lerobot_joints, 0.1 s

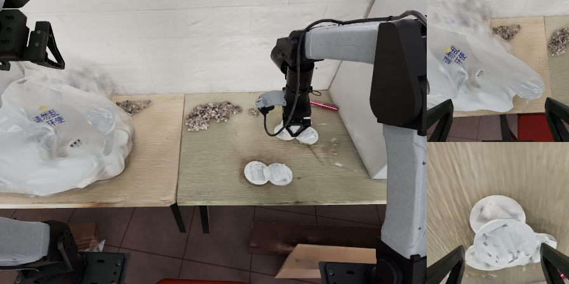R joints 19 126 99 -64 8 -67, 399 -192 41, 1 -14 -99, 100 -8 2, 80. L joints 13 77 97 -84 6 10, 274 347 311, 46 0 -89, 2 -100 1, 98. Camera -86 5 552, 62 4 -78, 4 -100 -2
{"right_j1.pos": 18.5, "right_j2.pos": 126.2, "right_j3.pos": 98.6, "right_j4.pos": -64.5, "right_j5.pos": 8.0, "right_j6.pos": -66.6, "right_grip.pos": 81, "left_j1.pos": 13.4, "left_j2.pos": 77.0, "left_j3.pos": 97.1, "left_j4.pos": -83.6, "left_j5.pos": 6.2, "left_j6.pos": 10.4, "left_grip.pos": 100}

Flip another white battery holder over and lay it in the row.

{"right_j1.pos": 18.4, "right_j2.pos": 126.9, "right_j3.pos": 97.4, "right_j4.pos": -62.1, "right_j5.pos": 8.1, "right_j6.pos": -66.2, "right_grip.pos": 83, "left_j1.pos": 13.4, "left_j2.pos": 77.0, "left_j3.pos": 97.1, "left_j4.pos": -83.6, "left_j5.pos": 6.2, "left_j6.pos": 10.4, "left_grip.pos": 100}
